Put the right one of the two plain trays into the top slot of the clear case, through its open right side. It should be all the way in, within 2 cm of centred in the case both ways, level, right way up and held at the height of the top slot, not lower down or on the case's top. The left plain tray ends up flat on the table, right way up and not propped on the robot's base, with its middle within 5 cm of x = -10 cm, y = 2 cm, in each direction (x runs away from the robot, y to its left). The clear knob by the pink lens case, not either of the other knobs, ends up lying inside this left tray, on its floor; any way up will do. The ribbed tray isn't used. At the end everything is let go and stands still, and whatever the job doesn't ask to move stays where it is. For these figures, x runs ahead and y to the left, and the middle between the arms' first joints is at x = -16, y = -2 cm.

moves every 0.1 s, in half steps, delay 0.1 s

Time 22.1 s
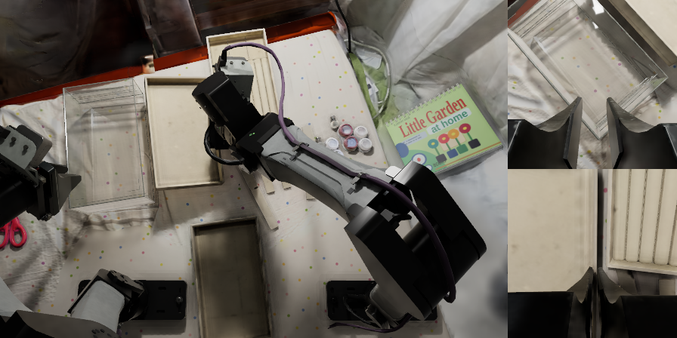C576 R482684316467578553594530514004 L424662288544559567585497447026

L443474559529514499500
L431478565527514495500
L450480552523512494500
L457494545521510494500
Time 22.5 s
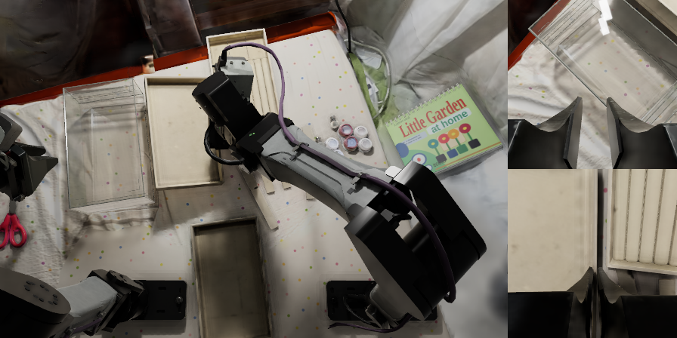C576 R482684316467578553594530514004 L412663296549555568581501441026

L462506544520508493500
L455520549518506493500
L462514542515504495500
L474526534515500497500
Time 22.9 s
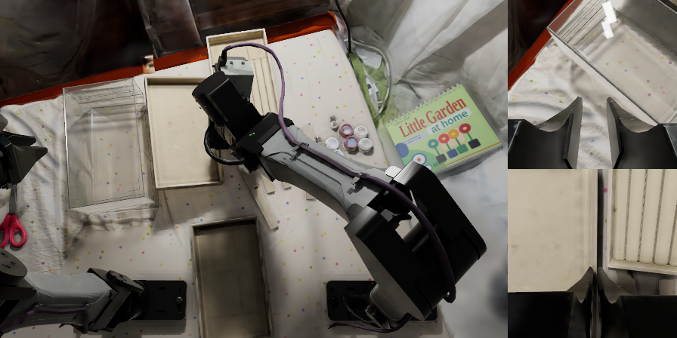C576 R482684316467578553594530514004 L406668302553552567578501437026

L485534528514496499500
L494540523513496496500
L514540515508496491500
L524530513506496487500
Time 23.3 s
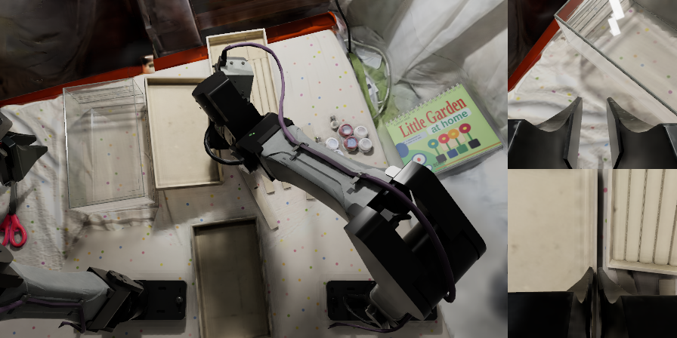C576 R482684316467578553594530514004 L403676304551552568578505438026

L531520510505498485500
L530512512505498485500
L526504513504498487500
L528500511504498487500
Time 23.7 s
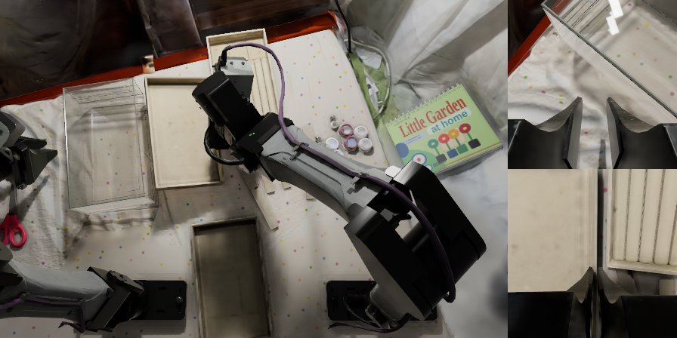C576 R482684316467578553594530514004 L405680304552552568578503438026

L529496509504500487500
L531492510506500487500
L533490508506500487500
L535488508506500487500
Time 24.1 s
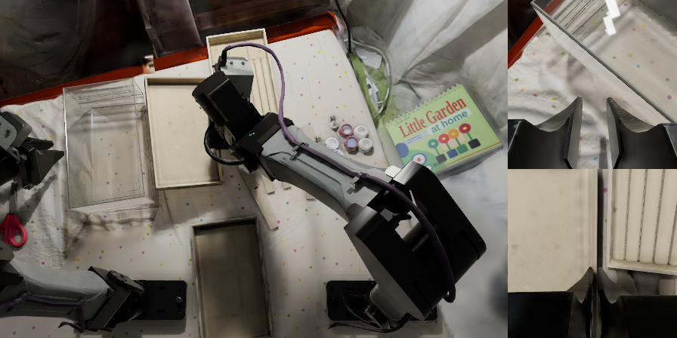C576 R482684316467578553594530514004 L407682304553552567578501438026

L529482509506498489500
L520478512508498491500
L514474511510498492500
L514476511510498492500
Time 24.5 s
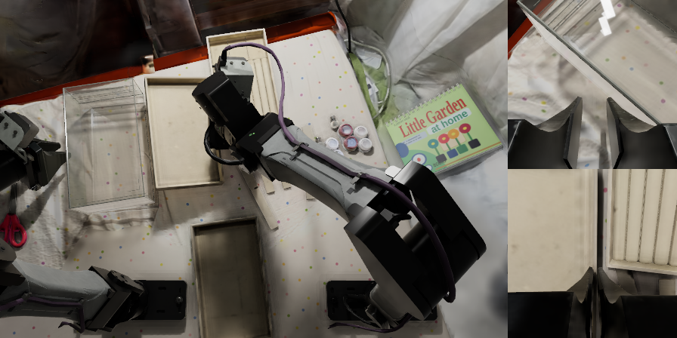C576 R482684316467578553594530514004 L409683303554552567578499438026

L515476509510498492500
L515476509510498492500
L513478508507500493500
L509486508505500495500
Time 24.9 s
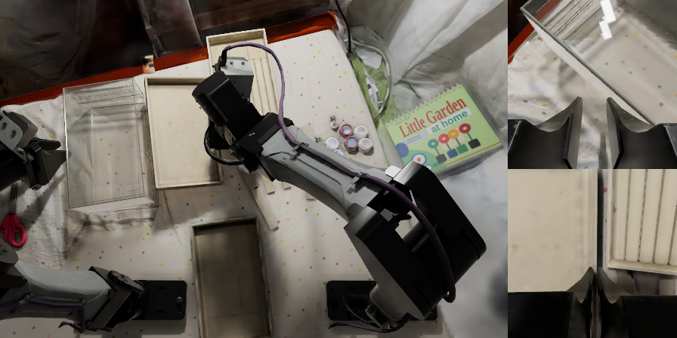C576 R482684316467578553594530514004 L410681304554549569579500438026

L506492503
L502496500
L502496500
hold
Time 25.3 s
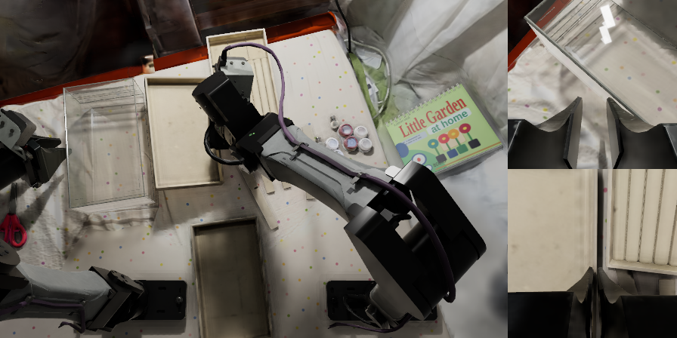C576 R482684316467578553594530514004 L411680305555547569579499438026

hold
R490502498
R478502498502502502497
R472502499
R462496497
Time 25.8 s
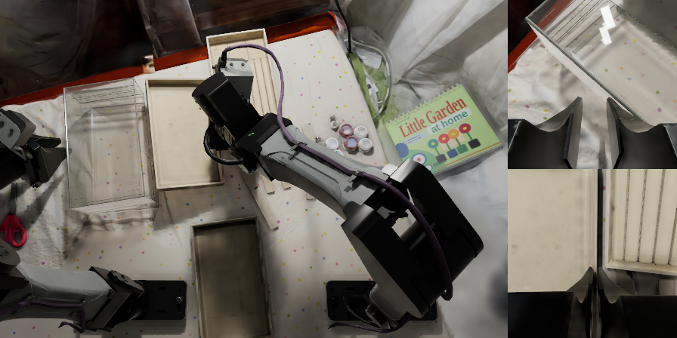C576 R481687315468579552595529514004 L411680305555547569579499438026

R457488502505502505497
R455482510507502507497
R460480517509504508497
R464482518511504508497
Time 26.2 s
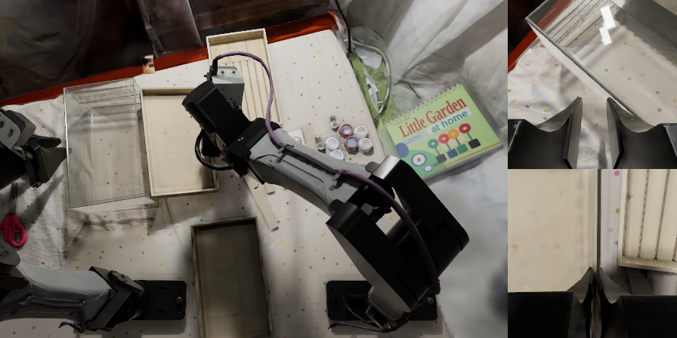C576 R478689313468580550595529515004 L411680305555547569579499438026

R469484517511504506497
R468484519511504506497
R469486517511502508497
R469490517509502508497
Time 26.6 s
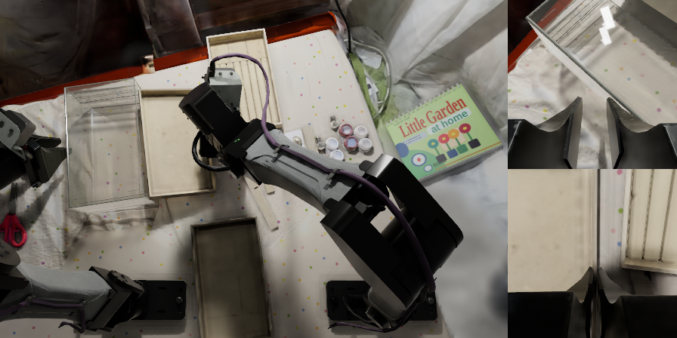C576 R477690313469581550595528515004 L411680305555547569579499438026

R471492513509502508497
R471492513507502507497
R474492511507502507497
R474490511507502507497
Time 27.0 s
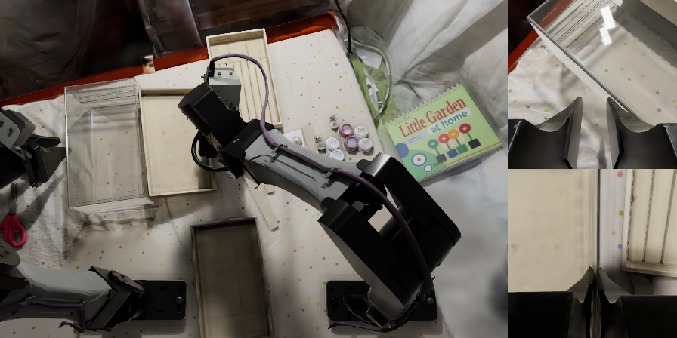C576 R477690313469580551595528514004 L411680305555547569579499438026

R474490511507502507497
R474490511507502507497
R474490511507502507497
R476490510507500507497
R478488508505500507497
R478488508505500507497
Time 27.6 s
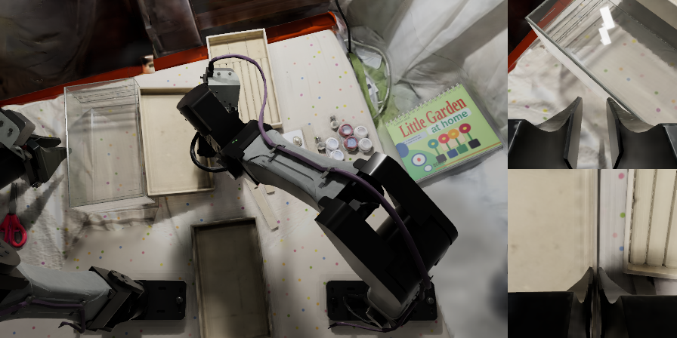C576 R477691313469580552595528514004 L411680305555547569579499438026

R478488508505500507497
R480488507505500507497
R483488505503500507497 L502504498
R483488505503500507497 L502504498
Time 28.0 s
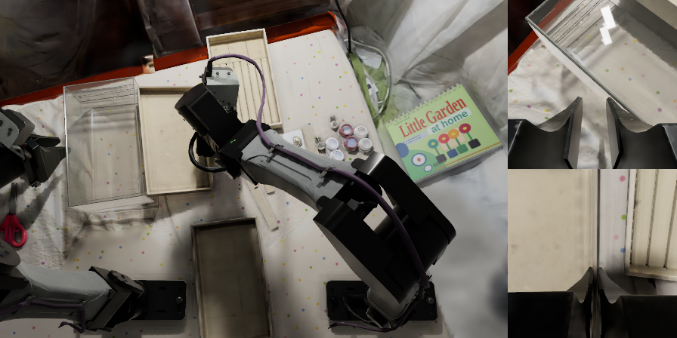C576 R476691314469580552595527514004 L411680305555547569579500438026

R483488505503500507497 L504504499
R483488503503498507497 L504504499
R485488503503500507497 L505504497
R487488504503500507497 L505504497
R487490504503500507497 L505502497
R487490504503500507497 L505502497
R487490504503500507497 L505502497
R487490504503500507497 L505502497
R487490504503500507497 L505502497
R487490504503500507497 L505502497
R487490504503500507497 L505502497
R487490504503498507497 L505502497
R497488504501496506497 L505502497
R507486505501494506497 L505502497
R517484505501496506497 L505502497
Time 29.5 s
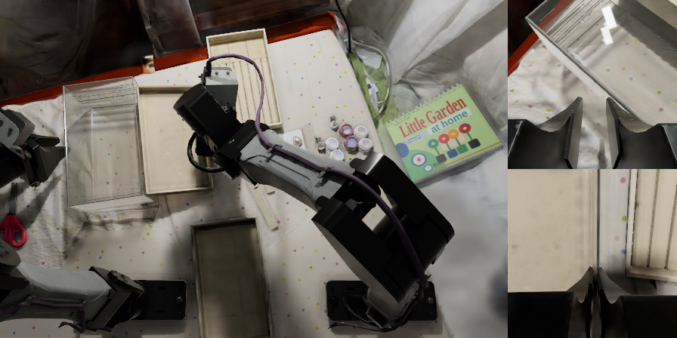C576 R476691314470579553595527514004 L410680305554547570579500438025

R525480507501496506497 L504502499
R533480506501496504497 L504502499
R532480504
R540470503501498504497
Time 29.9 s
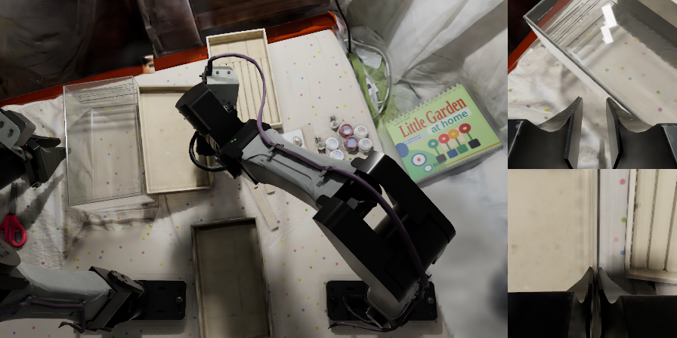C576 R476691315469579553595528514004 L411680305554547569579500438025

R550462507
R548462505
R542462504 L493498505
R535470498 L491498506
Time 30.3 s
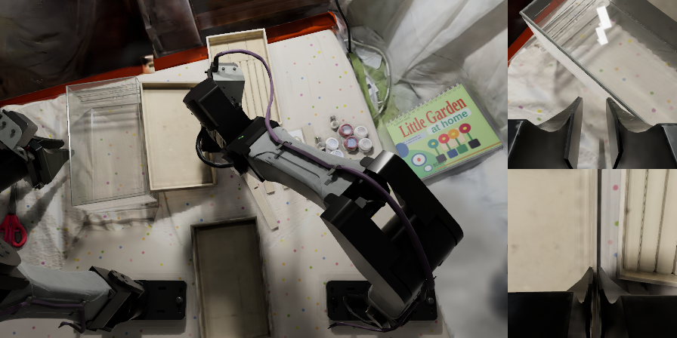C576 R478689316467578553594530514004 L412680304556547568578497438025

R534476494 L489496506
R534476494 L489496506
R534476494 L489498506
R533480496 L491498506
